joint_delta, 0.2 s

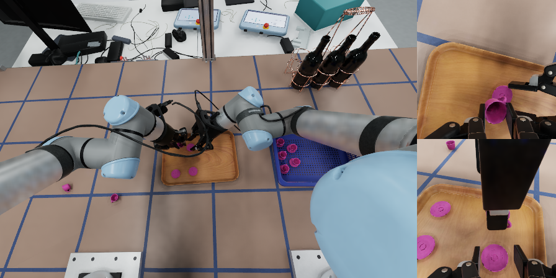R joints 103 -54 104 -139 -44 -95, 502 81 36, -20 71 -68, 96 27 0, 43. L joints -95 -105 -122 -35 75 -24, 489 121 65, 9 -28 -96, 28 -92 29, 28. Camera 225 -13 697, 41 3 -91, -2 -100 -5

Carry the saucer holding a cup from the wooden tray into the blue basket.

R500500500500500500501 L496501499501500499490
